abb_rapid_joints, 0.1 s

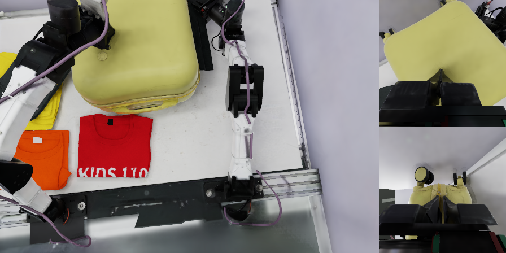R joints -5 156 118 35 -42 89, 677 -218 113, 79 61 -3, -4 0 -100, 10. L joints -30 116 116 -32 0 0, 495 24 254, 74 -42 -53, -50 -87 0, 0. Camera 66 -159 885, 20 -2 -98, -10 -100 0
T_ROB_R: MoveAbsJ [-4.9,156.4,118.5,34.6,-42.3,89.2], vmax, fine, tool0;
T_ROB_R: g_MoveTo 9.6;
T_ROB_L: MoveAbsJ [-30.0,116.2,115.8,-31.7,0.3,-0.2], vmax, fine, tool0;
T_ROB_L: g_MoveTo 0.0;

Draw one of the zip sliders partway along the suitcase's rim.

T_ROB_R: MoveAbsJ [-4.3,157.5,121.6,33.4,-41.0,89.4], vmax, fine, tool0;
T_ROB_R: g_MoveTo 8.0;
T_ROB_L: MoveAbsJ [-30.0,117.4,115.0,-35.4,0.0,-0.4], vmax, fine, tool0;
